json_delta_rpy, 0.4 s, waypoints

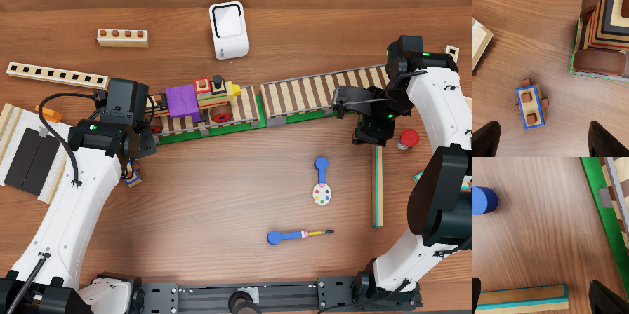R 347 -258 106, 1 19 -98, 96 -28 -4, 69. L 304 236 161, 35 18 -92, 29 -95 -8, 58. Camera 22 33 910, 31 -2 -95, -3 -100 1

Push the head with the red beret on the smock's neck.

{"right": {"position": {"x": 1.1, "y": -120.4, "z": -3.8}, "rotation": {"roll": -25.6, "pitch": 5.4, "yaw": -9.0}}, "left": {"position": {"x": -34.0, "y": 19.0, "z": -69.3}, "rotation": {"roll": -10.7, "pitch": 19.2, "yaw": 11.3}}}
